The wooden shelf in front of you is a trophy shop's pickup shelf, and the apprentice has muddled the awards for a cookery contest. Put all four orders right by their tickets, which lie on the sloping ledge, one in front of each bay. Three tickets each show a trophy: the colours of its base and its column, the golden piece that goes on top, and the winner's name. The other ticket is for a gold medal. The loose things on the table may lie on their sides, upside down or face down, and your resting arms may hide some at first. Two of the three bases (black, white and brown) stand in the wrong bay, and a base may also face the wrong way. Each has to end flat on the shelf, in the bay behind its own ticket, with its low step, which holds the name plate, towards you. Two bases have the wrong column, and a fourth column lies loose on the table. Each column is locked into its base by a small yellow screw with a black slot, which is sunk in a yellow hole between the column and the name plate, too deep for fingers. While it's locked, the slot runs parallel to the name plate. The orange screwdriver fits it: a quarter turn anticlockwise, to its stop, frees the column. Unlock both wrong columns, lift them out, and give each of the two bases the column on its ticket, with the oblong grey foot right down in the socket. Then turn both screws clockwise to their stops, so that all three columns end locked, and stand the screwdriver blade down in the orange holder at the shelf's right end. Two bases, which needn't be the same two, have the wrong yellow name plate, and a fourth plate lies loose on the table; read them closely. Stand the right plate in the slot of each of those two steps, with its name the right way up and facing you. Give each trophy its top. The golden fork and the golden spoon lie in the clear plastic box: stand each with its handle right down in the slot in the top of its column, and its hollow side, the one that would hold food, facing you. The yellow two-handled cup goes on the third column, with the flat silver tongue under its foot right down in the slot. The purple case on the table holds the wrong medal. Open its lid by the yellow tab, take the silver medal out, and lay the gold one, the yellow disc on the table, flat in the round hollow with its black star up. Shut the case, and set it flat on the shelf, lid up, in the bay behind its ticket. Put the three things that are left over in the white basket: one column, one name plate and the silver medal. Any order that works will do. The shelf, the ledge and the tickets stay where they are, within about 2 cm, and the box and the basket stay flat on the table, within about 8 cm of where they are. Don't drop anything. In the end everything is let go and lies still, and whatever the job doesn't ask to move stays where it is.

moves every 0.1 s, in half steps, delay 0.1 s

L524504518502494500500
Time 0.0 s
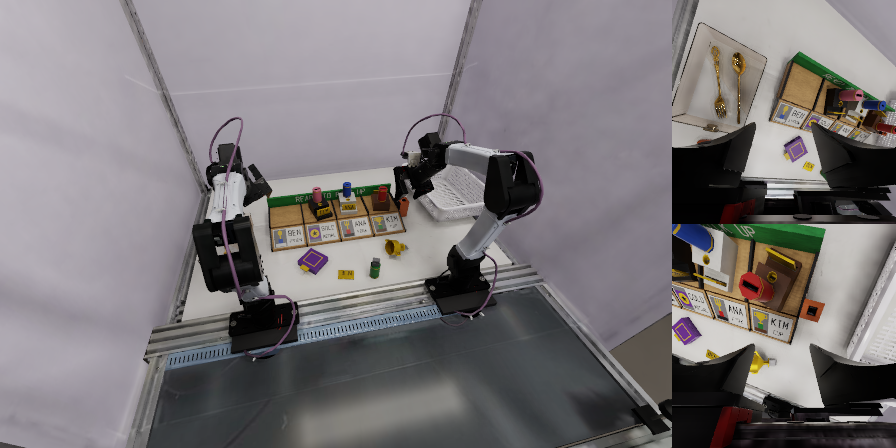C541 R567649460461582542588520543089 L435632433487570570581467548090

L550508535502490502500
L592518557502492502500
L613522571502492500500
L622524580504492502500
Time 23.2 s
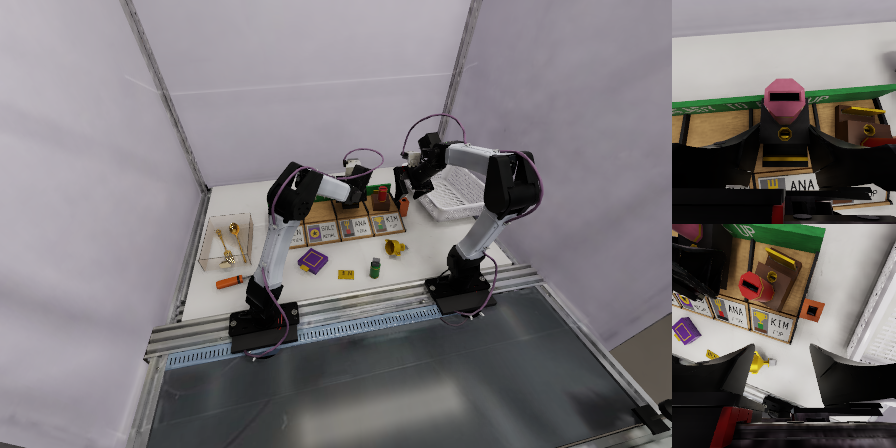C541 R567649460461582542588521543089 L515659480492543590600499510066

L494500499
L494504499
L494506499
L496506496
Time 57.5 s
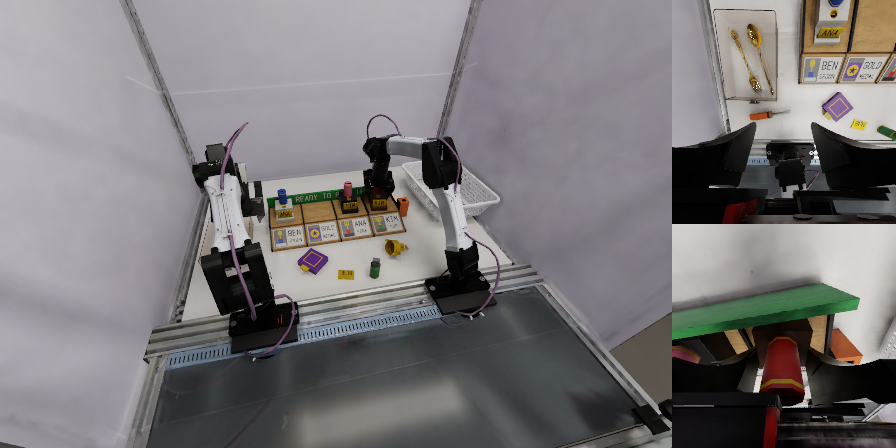C541 R546668482500597524600499502066 L433628407490582557598499519089

R495504507
R493504507
R495504507
R495504507
R495504507
R496504504
R496504504
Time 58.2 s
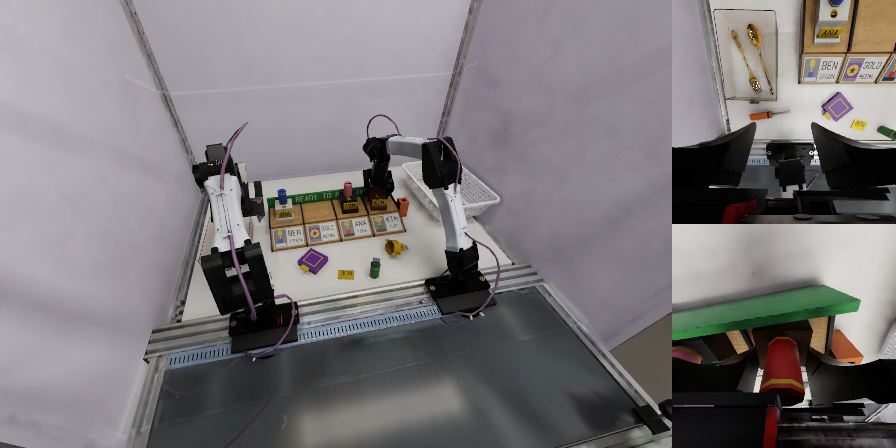C541 R545668482500597524600500502066 L433628407490582557598499519089

R496504504
R496504504
R496504504
R498504504
R498504504
R498502504500500502524
R498502504500500502524
R498502502500500502523
R507500491
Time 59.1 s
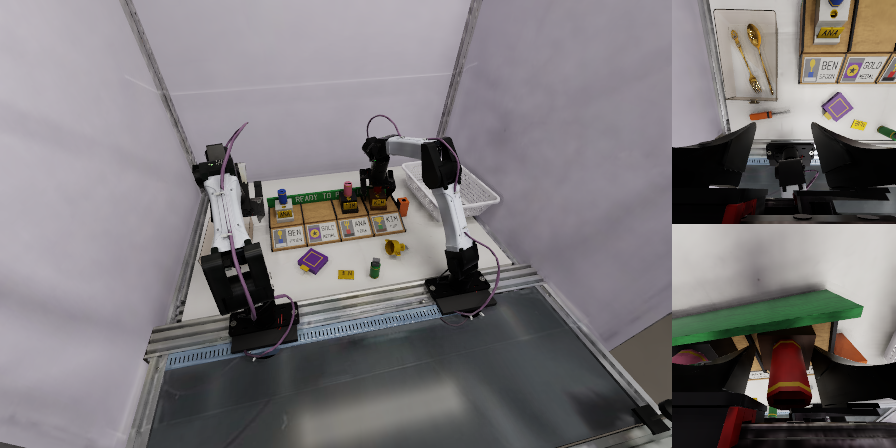C541 R543668484497596527600502501089 L433628407490582557598499519089

R515502488494498497500
R515502488493498495500
R515502488493498495500
R513502489494498497500
R513502487494498497500
R514478475491498495500
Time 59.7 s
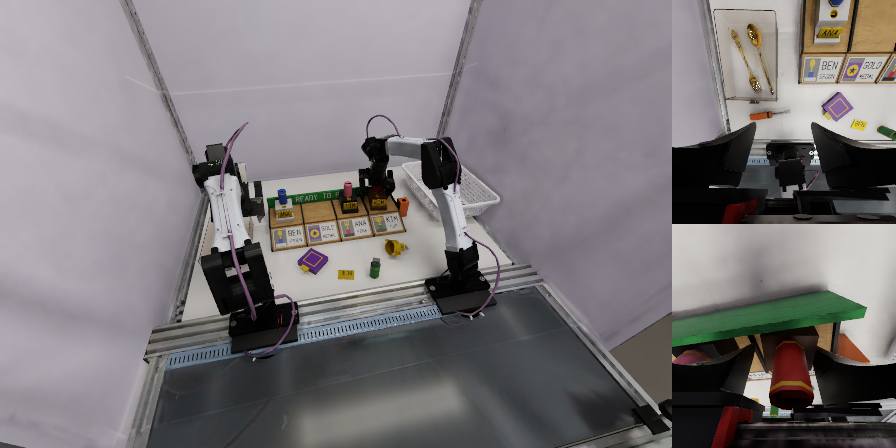C541 R543668484498596527600502500089 L433628407490582557598499519089

R518454462489498493500
R516430462491498493500
R509404471
R503396488504498502500
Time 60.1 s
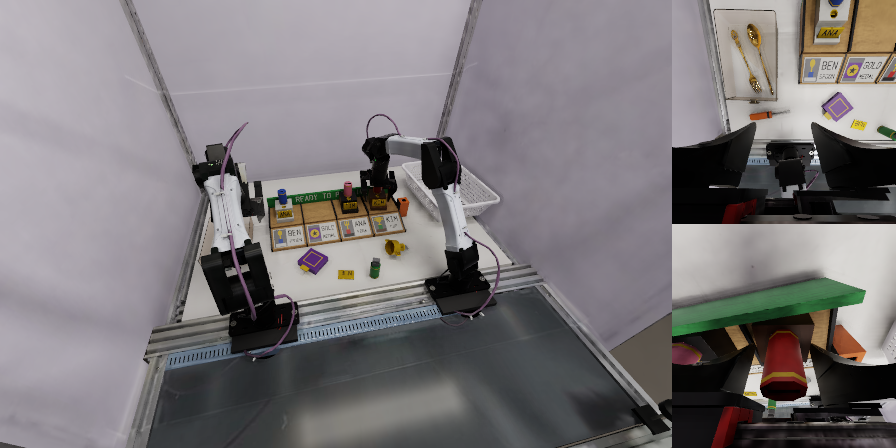C541 R545666480501598521600499501089 L433628407490582557598499519089

R499402494508498503500
R501426492506498501500
R501442490506498501500
R501452492506498501500
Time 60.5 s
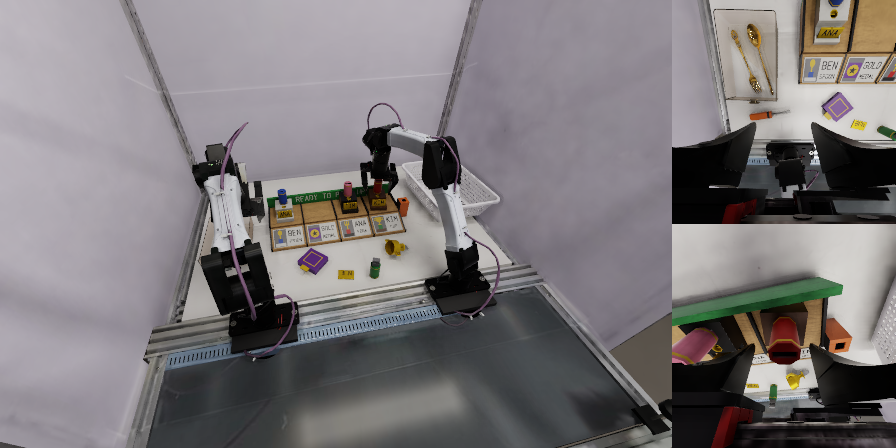C541 R545658481500598522600500501089 L433628407490582557598499519089

R501458492506498501500
R499458494506498501500
R499458494506498503500
R500458496508498503500
